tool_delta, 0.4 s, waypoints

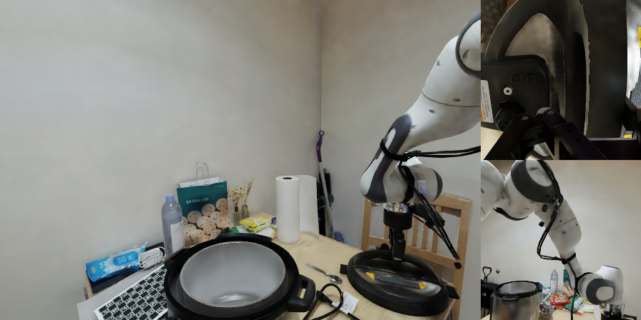R 475 457 692, 0 100 -1, -45 0 -89, 60. Camera 535, -1 16 99, 100 5 0

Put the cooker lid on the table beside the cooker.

R498501497500500500499
